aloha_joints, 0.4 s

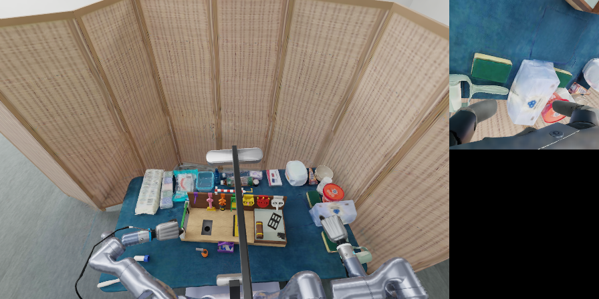R joints 2 -46 3 -107 -90 81 -41, 309 -471 246, 39 -18 -90, 88 37 30, 64, tips -15 87 132, -23 144 135, -28 81 85, -45 82 78, -63 85 73. L joints -44 -67 20 -50 125 94 19, 373 283 161, 44 -7 -89, -3 -100 6, 28, tips -5 92 120, 14 121 147, 16 84 79, 34 90 74, 51 88 66. Camera -105 22 1252, 69 -2 -73, -5 -100 -2
[-0.759, -1.167, 0.344, -0.876, 2.177, 1.637, 0.336, 0.27, -0.005, 0.092, 0.120, 0.014, 0.121, 0.147, 0.016, 0.084, 0.079, 0.034, 0.090, 0.074, 0.051, 0.088, 0.066, 0.040, -0.797, 0.059, -1.860, -1.571, 1.410, -0.724, 0.61, -0.015, 0.087, 0.132, -0.023, 0.144, 0.135, -0.028, 0.081, 0.085, -0.045, 0.082, 0.078, -0.063, 0.085, 0.073]

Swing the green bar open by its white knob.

[-0.754, -1.229, 0.347, -0.732, 2.214, 1.684, 0.372, 0.34, -0.005, 0.092, 0.119, 0.014, 0.121, 0.147, 0.016, 0.084, 0.079, 0.034, 0.090, 0.074, 0.051, 0.088, 0.066, 0.040, -0.797, 0.059, -1.860, -1.571, 1.410, -0.724, 0.66, -0.015, 0.087, 0.132, -0.023, 0.144, 0.135, -0.028, 0.082, 0.085, -0.045, 0.082, 0.078, -0.063, 0.085, 0.073]
